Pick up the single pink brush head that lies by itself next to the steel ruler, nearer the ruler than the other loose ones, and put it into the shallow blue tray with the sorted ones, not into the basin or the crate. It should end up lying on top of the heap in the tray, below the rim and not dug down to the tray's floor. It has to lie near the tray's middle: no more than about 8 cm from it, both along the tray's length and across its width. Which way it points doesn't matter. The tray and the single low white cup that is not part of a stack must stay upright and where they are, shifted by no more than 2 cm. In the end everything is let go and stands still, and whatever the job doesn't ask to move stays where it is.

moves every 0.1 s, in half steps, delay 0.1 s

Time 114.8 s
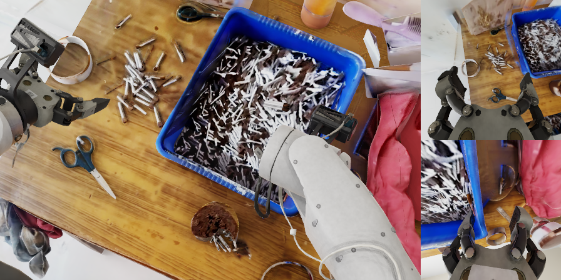C572 R551744303525596508586481453080e565666227 L453714345548557567581501441121e388711239

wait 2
R502508499
R503514498501500497500
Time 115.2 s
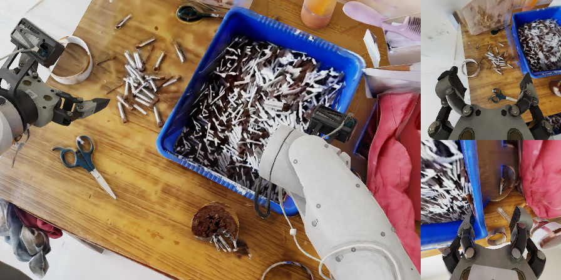C572 R551744303525596508587481454080e565666227 L453714345548557567581501441121e388711239

R502516496
R502514499
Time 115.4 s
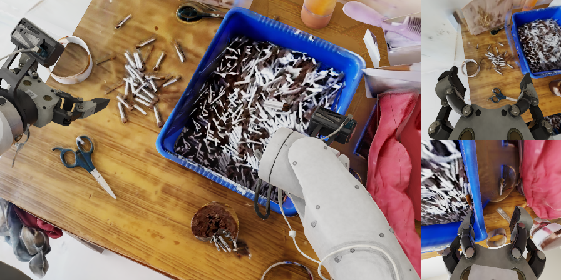C572 R551746302526596508586481454080e565667227 L453714345548557567581501441121e388711239

R502514499
R502510499
